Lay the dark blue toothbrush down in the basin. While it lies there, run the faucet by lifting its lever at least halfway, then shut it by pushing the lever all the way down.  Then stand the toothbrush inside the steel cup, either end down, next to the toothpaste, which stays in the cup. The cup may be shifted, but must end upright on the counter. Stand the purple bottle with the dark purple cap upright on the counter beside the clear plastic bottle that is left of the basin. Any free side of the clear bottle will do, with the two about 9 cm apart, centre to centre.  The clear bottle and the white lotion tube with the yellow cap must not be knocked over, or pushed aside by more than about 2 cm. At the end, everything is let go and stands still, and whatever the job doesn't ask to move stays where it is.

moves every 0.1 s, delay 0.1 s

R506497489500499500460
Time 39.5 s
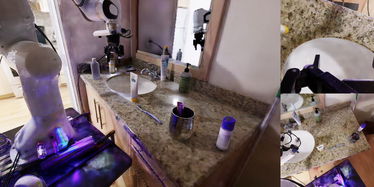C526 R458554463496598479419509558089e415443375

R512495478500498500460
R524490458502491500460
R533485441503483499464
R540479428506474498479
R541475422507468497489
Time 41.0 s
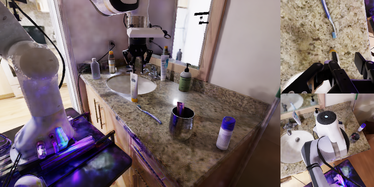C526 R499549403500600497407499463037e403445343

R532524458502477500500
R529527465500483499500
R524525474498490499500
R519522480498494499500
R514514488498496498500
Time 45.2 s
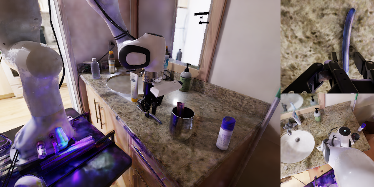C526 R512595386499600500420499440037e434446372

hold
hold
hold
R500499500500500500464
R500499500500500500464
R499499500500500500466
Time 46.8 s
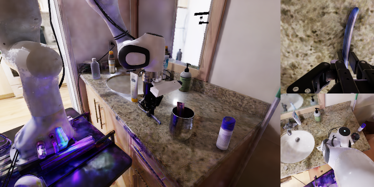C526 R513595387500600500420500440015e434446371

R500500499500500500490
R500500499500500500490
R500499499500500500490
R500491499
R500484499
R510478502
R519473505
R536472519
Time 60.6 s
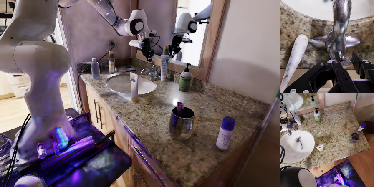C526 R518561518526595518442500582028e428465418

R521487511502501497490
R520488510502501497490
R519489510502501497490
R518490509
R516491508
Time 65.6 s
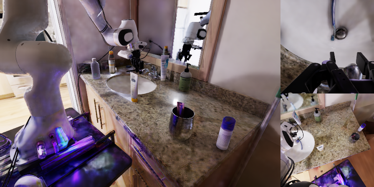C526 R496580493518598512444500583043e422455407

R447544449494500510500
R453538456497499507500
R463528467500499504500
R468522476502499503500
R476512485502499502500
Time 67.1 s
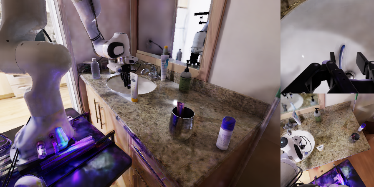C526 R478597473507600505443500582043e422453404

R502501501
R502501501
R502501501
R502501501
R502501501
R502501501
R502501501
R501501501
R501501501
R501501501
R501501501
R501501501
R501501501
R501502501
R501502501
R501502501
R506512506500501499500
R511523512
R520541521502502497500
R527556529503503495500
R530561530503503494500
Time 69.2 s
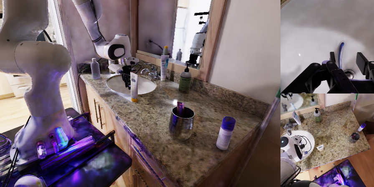C526 R480601476508599507444499583043e423457408

R529561529502503494500
R523552525501502495500
R519542522501502497500
R513531517
R509524513
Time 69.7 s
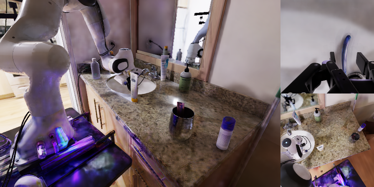C526 R489621484514599507447501585043e429472424

R506518509
R504515506
R503512505
R502511505
R501507504
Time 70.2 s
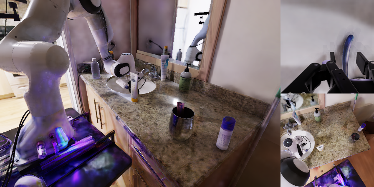C526 R491628486514599507448501585043e432478428

R501504504
R501502503
R500501503
R500500503
R500500503
R500500502
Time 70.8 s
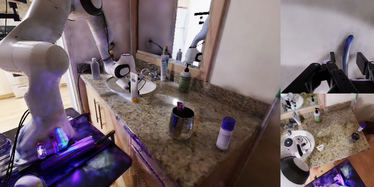C526 R491629487515599508448501585043e433479428

hold
hold
hold
hold
hold
R500500500500500500460
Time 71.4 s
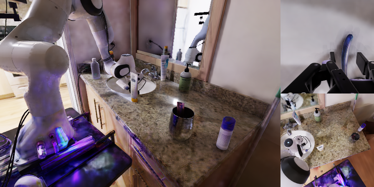C526 R491629487515599509448500585043e433479428

R500500500500500500460
R500500500500500500460
R500500500500500500475
R500500500500500500488
R500500500500500500489
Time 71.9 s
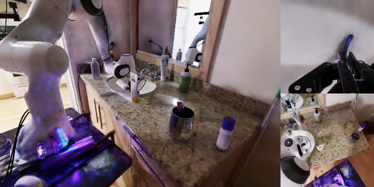C526 R491629487515599509448500585012e433479428

R500492500500500500489
R500483500
R499468493
R498453486500499501490
R497433471497494504490
R492419456494489508490
R491410443491482511490
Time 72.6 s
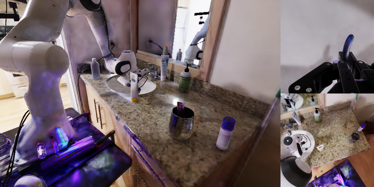C526 R494618485513599510445500583012e432471421

R492406435488478514490
R496408429487476515490
R502413426486475514490
R511421425485474512490
R517428425483474511490
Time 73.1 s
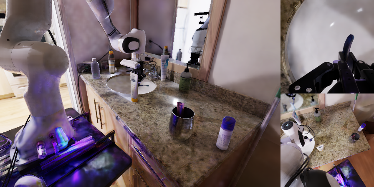C526 R496590468497600499425498566012e431455402

R527435427482474509490
R537439429481474508490
R545443430480475506490
R551445430479475505490
R552444430478475503490
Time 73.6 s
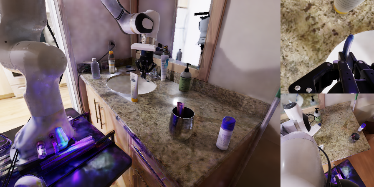C526 R507568445488597478407496537012e433450390

R552443431477475502490
R547440431476476500490
R542437430475476499490
R534435427478480498490
R527433423481483498490
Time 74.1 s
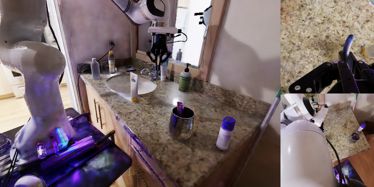C526 R526547420497587451400498501012e434449387

R518436419487490498490
R511439415492495498490
R505452418495499497490
R500464422497500497490
R496478435497500497490
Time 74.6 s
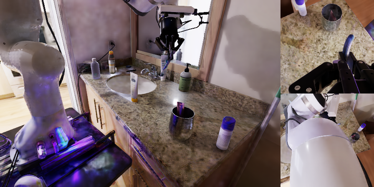C526 R533530399502583444400497492012e432446379

R494487447497500498490
R494492464496500497490
R496494476496499497490
R498494482496499496490
R499494485496499496490
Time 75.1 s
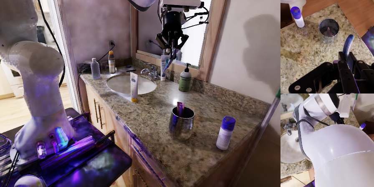C526 R532528387501583444400496493012e428444370

R499493485496499496490
R499493485497500496490
R498493487498500496490
R497495491499501497490
R498497495499501497490
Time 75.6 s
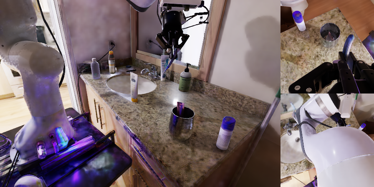C526 R532526384503581442400498491012e427444369

R499499498
hold
R501501502
R502501502
R502500501
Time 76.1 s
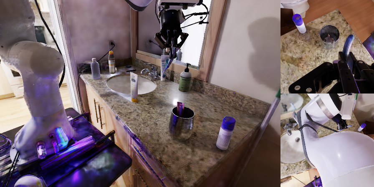C526 R531526383505581442400500492012e426443367

R503500500
R503500500
R503500500
R502500500
R502500501
R502500501
R502500501
R502500501
R502500501
R502500501
R502499501
hold
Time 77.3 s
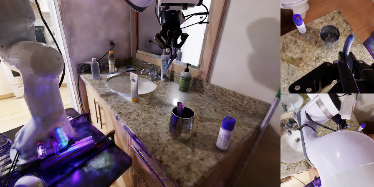C526 R531526383505581441400500492012e426443367

hold
hold
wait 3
R499497486498500501490
R499493474496500501490
R498488456485500500490
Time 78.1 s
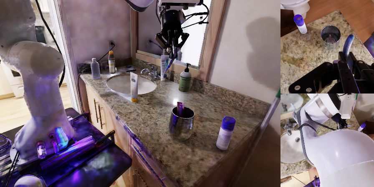C526 R532525382505580440400500492012e427444368

R496485443476500499490
R494487436468500499490
R494491435465500498490
R499499437469501498490
R505506439473501498490
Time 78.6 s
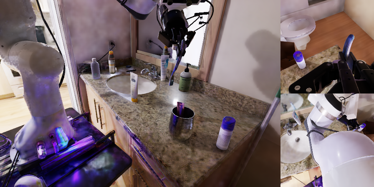C526 R533519359507553415400500492012e428444369

R508517451483501499490
R508525461490501500490
R506541478496500500490
R503553490
R500561497
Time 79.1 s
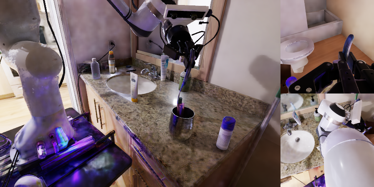C526 R536526347506540408400499493012e432445373

R498565500
R496560500
R495553500
R494544499
R493538500503502500490
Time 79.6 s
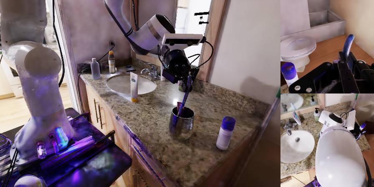C526 R538546348509536407401499490012e439449382

R492532500504503500490
R490528500505503500490
R490524500505503500490
R490522500505503500490
R489518500504504500490
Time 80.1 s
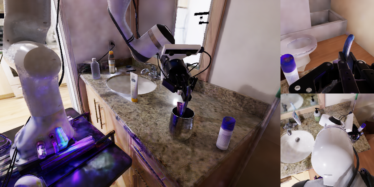C526 R539552348510536407401499489012e443452386

R489516500504504500490
R489514500504504500490
R490512500504503500490
R490511499504503500490
R490511499504503500490
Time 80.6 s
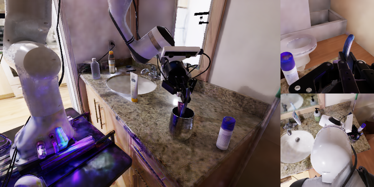C526 R538554348509536407400499490012e443452386

R491510499504503500490
R493507499503502500490
R496503500
R498500500
hold
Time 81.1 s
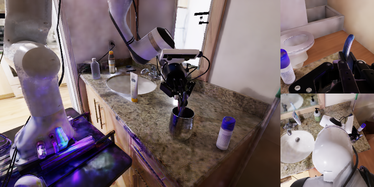C526 R536557348506539408400499493012e444452386

hold
hold
hold
hold
hold
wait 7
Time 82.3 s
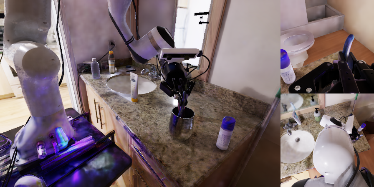C526 R536556348506540408400500493012e443452385

hold
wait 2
R501500501500500500540
R501500501500500500540
R501500501500500500540
R501500501500500500540
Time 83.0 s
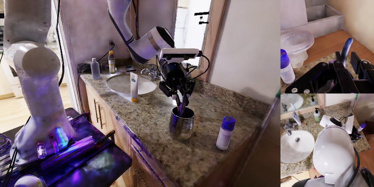C526 R536556348506540408400500493036e443452385

R500494506500500500531
R500489511500500500519
R501479518501499500507
R502470522503499501500
R511466519512496502500
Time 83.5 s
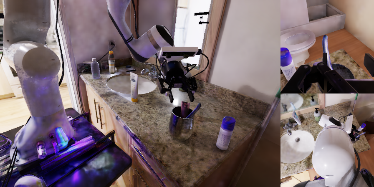C526 R536555350508541409400501492067e442451384

R520466513521494504500
R531475499531490506500
R539485487539488508500
R542497475542487510500
R542504469542486510500
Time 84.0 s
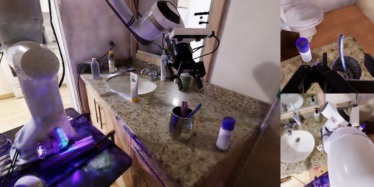C526 R545547355513568428402499481067e435446373

R543509469540486511500
R544512472538485512500
R544512477533486512500
R548514479528486512500
R550515481520488511500
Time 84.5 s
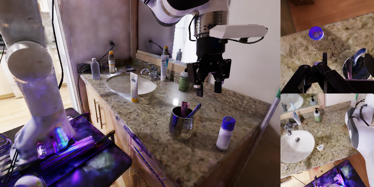C526 R555548345510598481406503465067e436446365

R548517485515490511500
R543516491508492510500
R538515495504494508500
R528513498500495506500
R519511500499496504500
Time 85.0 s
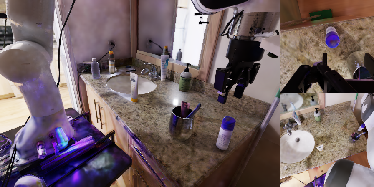C526 R568549340503600500409503458067e452453368

R511509500499497503500
R507508500500498503500
R505508499500498503500
R505508498500498503500
R505508498500498503500
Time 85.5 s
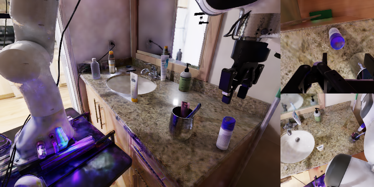C526 R570550341501600500410501456067e456456369

R505508498
R504506498
R503503499
hold
R499497501
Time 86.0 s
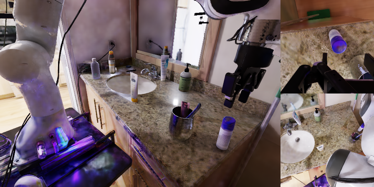C526 R572553340499600500411499455067e460458370

R498496501
R497497501
R497497501
R497498501
R497498501
R497498501
R497498502
R497498502
R497499501
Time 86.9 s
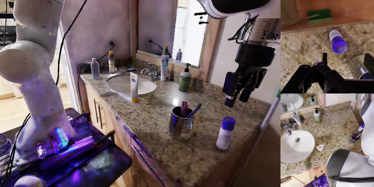C526 R572552340499600500411499455067e460458370

R497500501
R497501501
R497502501
R498502501
hold
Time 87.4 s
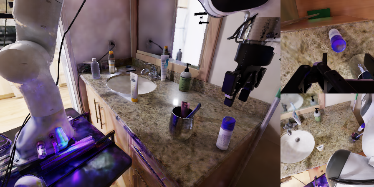C526 R571552340499600500411499455067e459458369

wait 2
R502500499
R502500499
R503514499
R504528499
R504545499
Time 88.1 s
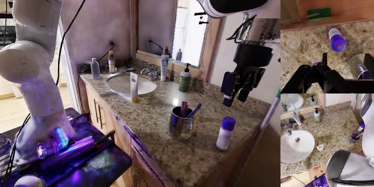C526 R571553341499600500411500455067e459458370

R505558498
R506559496
R507556494
R508546493
R508537494
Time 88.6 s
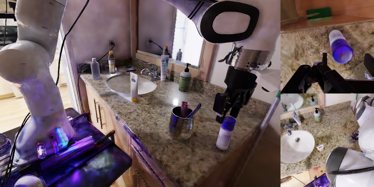C526 R570569342499600500410500455067e462461371

R508529495
R508524495
R507520495
R507518495
R507515495
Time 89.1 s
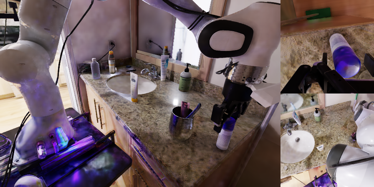C526 R571577341499600500410499456067e466463371

R507512495
R507511495
R506510495
R506509495
R506509496
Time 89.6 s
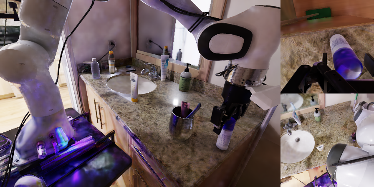C526 R571579341499600500410500455067e467464371

R506506497
R506502498
R505499500
R503498500
R500498501
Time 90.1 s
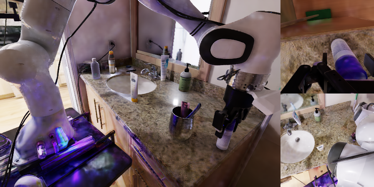C526 R573581340499600500411499455067e468466371

R498498501
R497499501
R497499501
R497499501
R497499501
R498499500
R498499500
hold
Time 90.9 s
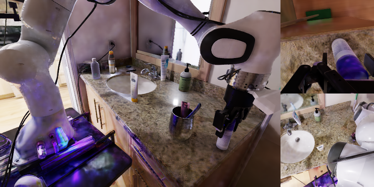C526 R572581340499600500411499455067e468466371

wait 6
R500498501500500500460
R500498501500500500460
R500498501500500500460
R499498501500500500460
R499499500500500500460
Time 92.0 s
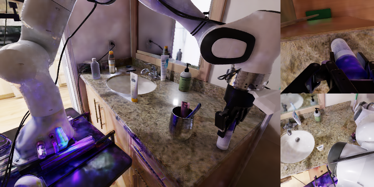C526 R573581340499600500411499455044e468466371

R499499500500500500460
R499491500500500500460
R499483500
R504472509
R509464518
